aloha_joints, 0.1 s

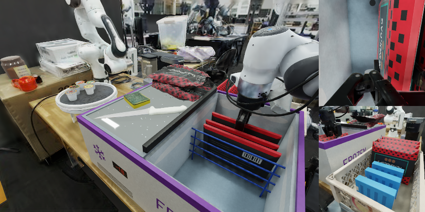R joints 31 -2 -15 -148 -18 145 17, 430 100 183, 4 -17 -98, -22 96 -17, 49. Camera 258 629 553, 68 -53 -50, -62 -78 -1
[0.547, -0.027, -0.263, -2.575, -0.319, 2.529, 0.298, 0.56]

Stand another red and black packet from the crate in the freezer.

[0.549, -0.024, -0.264, -2.572, -0.314, 2.522, 0.298, 0.55]
